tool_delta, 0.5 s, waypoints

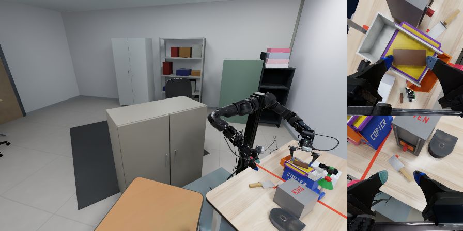R 529 690 827, 61 73 -32, -52 6 -85, 61. L 819 689 855, -32 82 -47, -83 -1 56, 80. Camera 843, 0 39 92, 100 0 0

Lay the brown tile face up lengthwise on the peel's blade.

R507473500521518505501 L524533462496505482494
